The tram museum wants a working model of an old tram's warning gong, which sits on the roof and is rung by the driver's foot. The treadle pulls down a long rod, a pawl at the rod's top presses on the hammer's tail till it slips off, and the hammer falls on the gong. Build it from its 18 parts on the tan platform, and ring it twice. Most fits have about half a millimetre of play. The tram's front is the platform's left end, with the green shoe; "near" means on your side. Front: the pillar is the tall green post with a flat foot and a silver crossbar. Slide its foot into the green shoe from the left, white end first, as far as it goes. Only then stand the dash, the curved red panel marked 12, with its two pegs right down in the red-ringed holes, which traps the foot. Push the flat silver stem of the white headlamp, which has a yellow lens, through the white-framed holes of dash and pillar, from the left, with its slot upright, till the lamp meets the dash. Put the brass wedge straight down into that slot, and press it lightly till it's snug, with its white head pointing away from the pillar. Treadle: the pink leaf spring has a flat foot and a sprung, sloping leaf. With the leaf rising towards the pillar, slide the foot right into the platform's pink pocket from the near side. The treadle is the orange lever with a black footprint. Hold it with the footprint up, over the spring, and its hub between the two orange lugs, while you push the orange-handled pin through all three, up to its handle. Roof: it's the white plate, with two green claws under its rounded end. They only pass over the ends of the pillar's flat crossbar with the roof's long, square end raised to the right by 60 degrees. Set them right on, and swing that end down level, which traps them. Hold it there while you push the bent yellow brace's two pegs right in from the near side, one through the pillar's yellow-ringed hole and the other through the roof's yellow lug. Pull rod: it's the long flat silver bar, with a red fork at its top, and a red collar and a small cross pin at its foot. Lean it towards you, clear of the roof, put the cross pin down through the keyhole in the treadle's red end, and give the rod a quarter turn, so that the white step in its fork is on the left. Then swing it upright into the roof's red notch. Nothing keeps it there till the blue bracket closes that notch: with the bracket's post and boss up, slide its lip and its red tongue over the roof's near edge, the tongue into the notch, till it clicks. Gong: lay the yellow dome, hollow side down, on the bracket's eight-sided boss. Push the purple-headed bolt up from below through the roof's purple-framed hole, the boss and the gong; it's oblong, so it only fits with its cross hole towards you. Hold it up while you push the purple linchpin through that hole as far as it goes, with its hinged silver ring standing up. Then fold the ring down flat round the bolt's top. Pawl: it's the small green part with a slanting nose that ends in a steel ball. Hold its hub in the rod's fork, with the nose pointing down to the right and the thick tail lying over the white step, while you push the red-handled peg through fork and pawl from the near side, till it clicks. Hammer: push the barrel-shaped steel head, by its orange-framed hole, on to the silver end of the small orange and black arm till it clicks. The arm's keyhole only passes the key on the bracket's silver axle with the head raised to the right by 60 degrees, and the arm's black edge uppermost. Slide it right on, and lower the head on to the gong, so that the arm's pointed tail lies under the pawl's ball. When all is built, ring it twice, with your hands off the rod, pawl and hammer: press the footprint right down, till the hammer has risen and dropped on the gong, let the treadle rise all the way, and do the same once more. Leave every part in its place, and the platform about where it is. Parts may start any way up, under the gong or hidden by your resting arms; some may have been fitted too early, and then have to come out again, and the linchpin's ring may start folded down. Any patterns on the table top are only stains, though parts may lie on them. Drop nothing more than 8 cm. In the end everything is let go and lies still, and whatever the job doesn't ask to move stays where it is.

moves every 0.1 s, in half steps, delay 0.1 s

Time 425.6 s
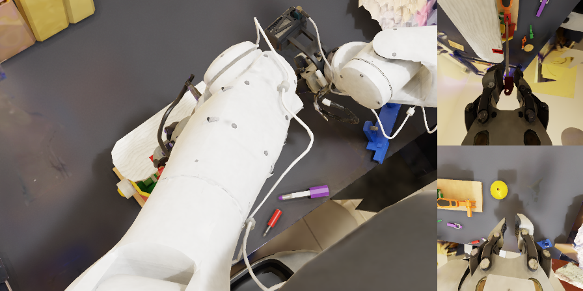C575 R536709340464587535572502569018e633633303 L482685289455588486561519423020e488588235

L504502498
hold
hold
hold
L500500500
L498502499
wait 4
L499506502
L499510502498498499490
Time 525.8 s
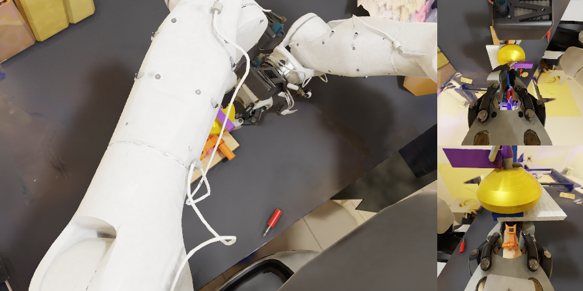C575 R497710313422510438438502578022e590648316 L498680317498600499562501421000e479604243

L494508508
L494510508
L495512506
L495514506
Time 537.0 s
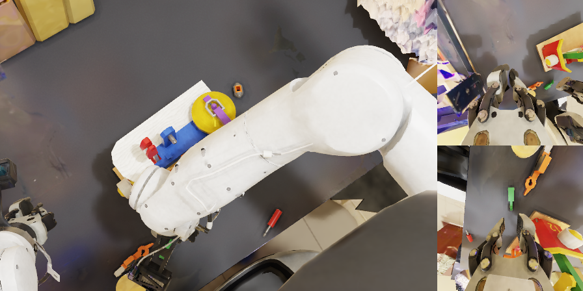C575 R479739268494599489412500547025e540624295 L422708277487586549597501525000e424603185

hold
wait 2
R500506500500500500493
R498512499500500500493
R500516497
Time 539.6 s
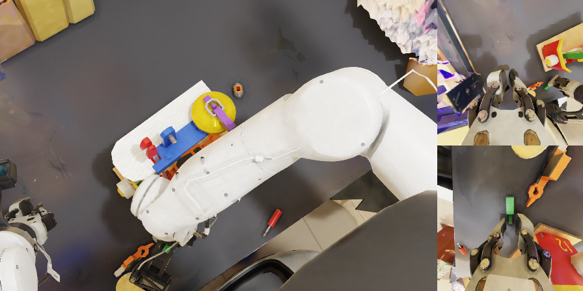C575 R479750267494599489412500547019e539637296 L422708277487586549597501525000e424603185

hold
hold
hold
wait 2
R500498500502500501482
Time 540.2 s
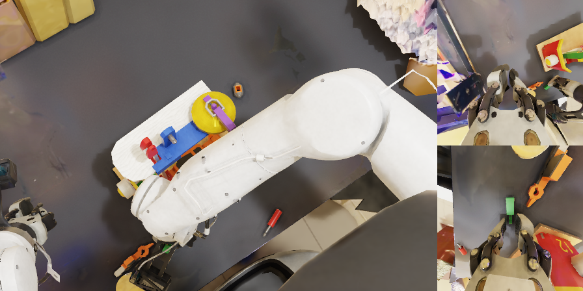C575 R478750267494599488412501548019e540638296 L422708277487586549597501525000e424603185

R500500500500500500482
R501500498500500500492
R500500500500500500494
R501500498500500500494
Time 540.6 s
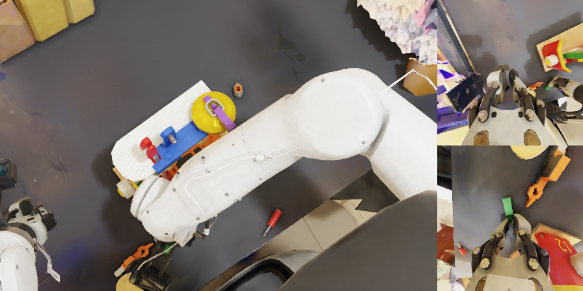C575 R478750266494599489412500547007e540637297 L422708277487586549597501525000e424603185

R500500500500500500494
R500478500
R500456500
R496442502
R499440502
R499464502
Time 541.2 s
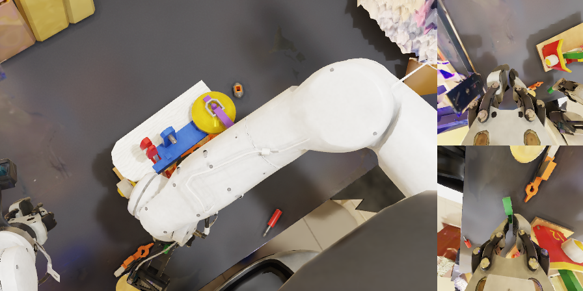C575 R479740266494599489412501548007e541633298 L422708277487586549597501525000e424603185

R497486500
hold
hold
R513474510502502504494 L514488501507508500526
R527448518504504505494 L529476502516514499526
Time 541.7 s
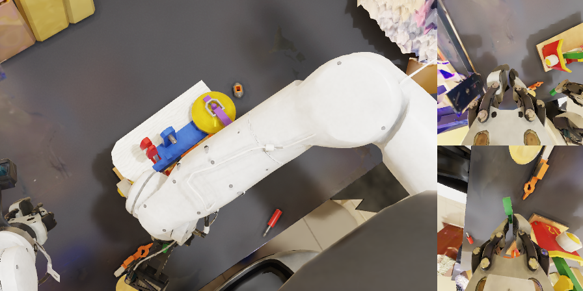C575 R480737267493599489412499548007e544628299 L423707277488585551598501522006e424603183

R529438524505504506494 L533472502518514499519
R525436524504504508494 L533472502518516499500
R526434525501504508494 L535472504520516500500
R524436525501506508494 L533472502517514500500
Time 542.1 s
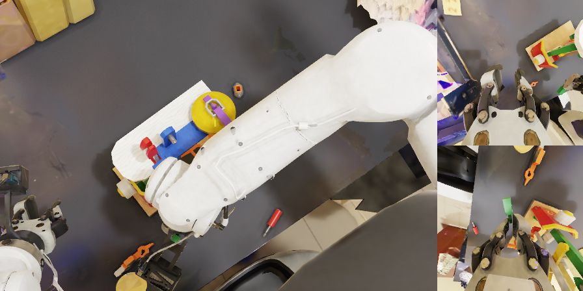C575 R485725271488599491414494551007e553619304 L430701278495577563599498511024e423603176

R521436526501506508494 L534472501518516499500
R519432524500506510494 L533470502520516500500
R516432525500508513494 L532474501518514499500
R514432525500508513494 L535472504518516499500
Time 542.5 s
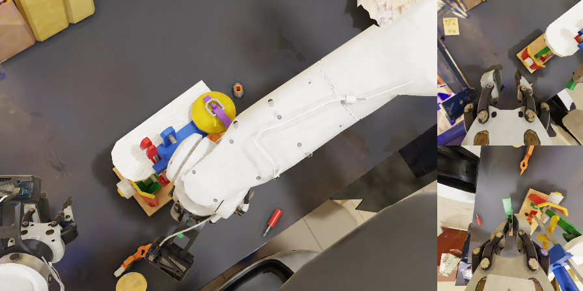C575 R489714275482598492417489554007e563612307 L436696278502569572600498500024e423605170

R514432525499508512494 L533470502518516499500
R512434527499508512494 L532472501517516500500
R511432526499508512494 L530472503517516500500
R509430524499508512494 L533472502520516500500
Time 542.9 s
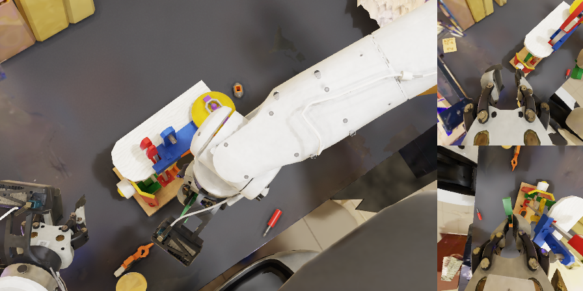C575 R492699281473596492422483560007e577605309 L444690279512558580599499486024e423607164

R506432525500508513494 L532472504520514500500
R507432528499508514494 L533474502518514499500
R508430526498508513494 L533472502518516499500
R506430525498508513494 L532474501517516498500
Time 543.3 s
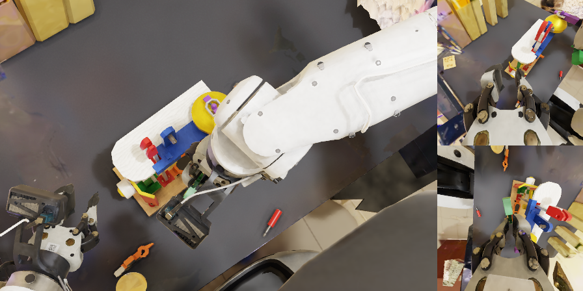C575 R494685286464593493427477565007e588601308 L451684280522546586597501474024e423610161

R505430526499508512494 L532474501517516500500
R507430528498510513494 L532474501519514502500
R505430526499510514494 L533476502518514499500
R508432526500508513494 L534474501517516498500
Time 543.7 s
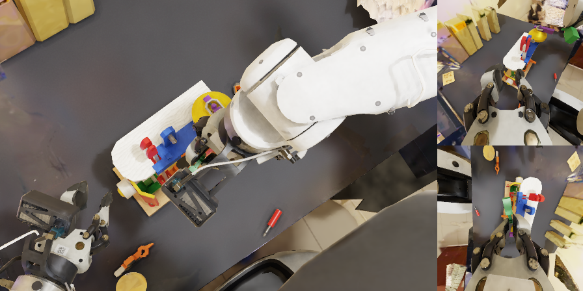C575 R495672291456589494434472570007e599599307 L458678280532534589593505464024e422611160

R506430525499508512494 L533472502517516500500
R505430526498510513494 L529472504519516502500
R502458517500506510494 L538468503523520500500
R500486507 L544464505526522499500
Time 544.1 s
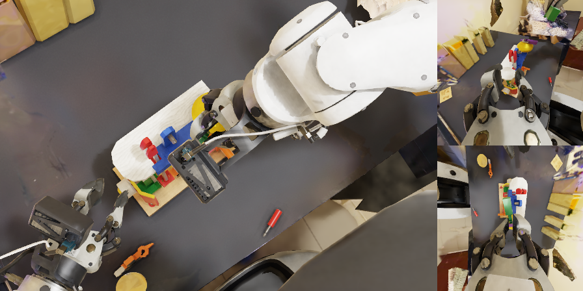C575 R496660295449586496440468573007e606599305 L465671280544520588588511454024e422612163

R500500500e499492494 L548462506527524500500
Re499490494 L549462504527524500500
L528480503514514501500
L525482504513512502500
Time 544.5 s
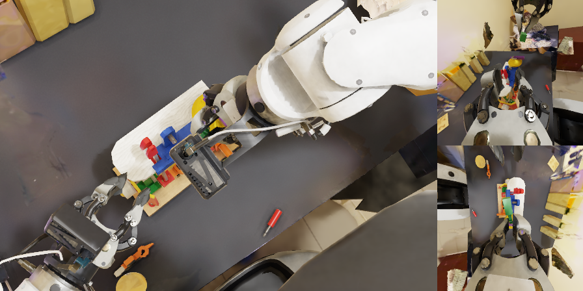C575 R496660295448586496440467573007e607598304 L474665281556506582580520444024e421612169

L529474504517514500500
L529476504517514500500
L515488504509508502500
L513490502507506500500
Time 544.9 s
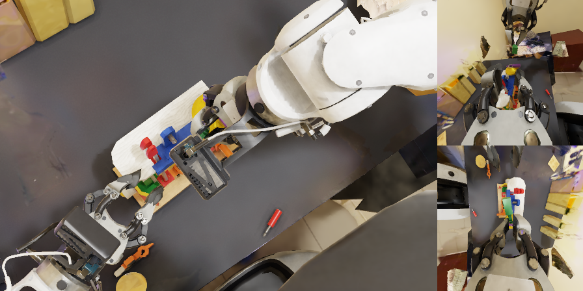C575 R496660295449586496440467573007e607598304 L479660281563498578575526439024e420612173

L516486502510508500500
L516488502509508502500
L512490504507506500500
L510490503507506500500
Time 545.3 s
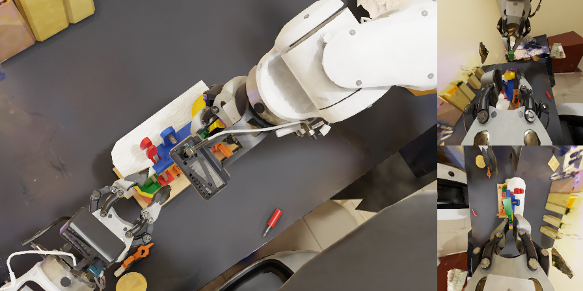C575 R496660295449586496440467573007e607598304 L482658281567494574572529438024e420612175

L510490503507506500500
L510490503507504500500
L510492503506504502500
L506496502
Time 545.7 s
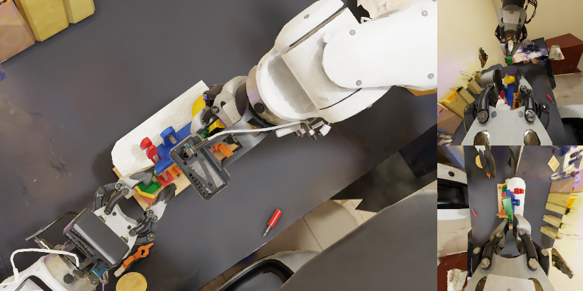C575 R496660295449586496440467573007e607598304 L484656281569490571570532436024e420612178

hold
hold
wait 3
L514498515
L525496526500498500500
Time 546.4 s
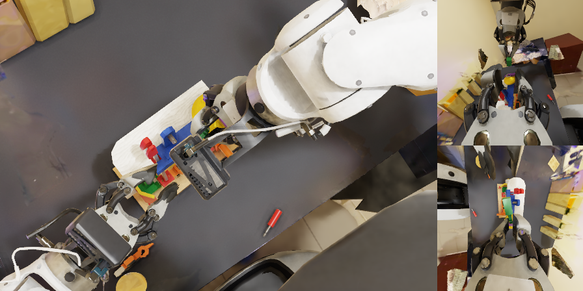C575 R496660295449586496440467573007e607598304 L485656282570490571570533436024e420612180

L526498522
L521498516
L518498516
L516498515
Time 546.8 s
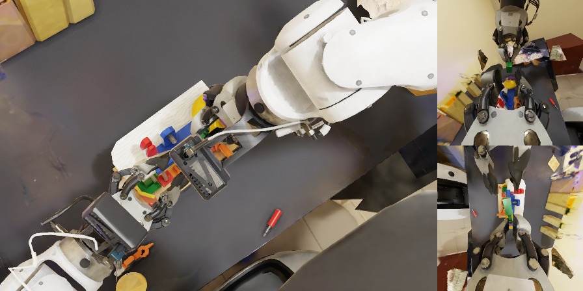C575 R496660295449586496440467573007e607598304 L489655286569490571570533437024e421612185

L513500512501498498500
L508500509
L507500508
L508498509
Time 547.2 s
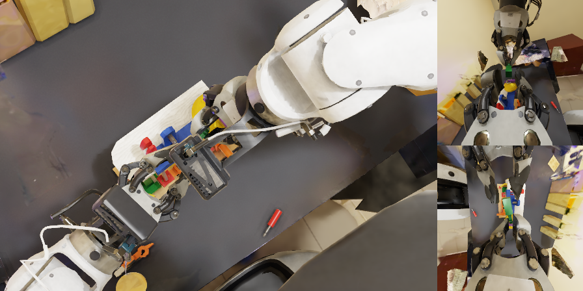C575 R496660295449586496440467573007e607598304 L491655288569489572571533437025e421612188

L509500512
L508500509
L504500505499500502475
L500500503498500499475
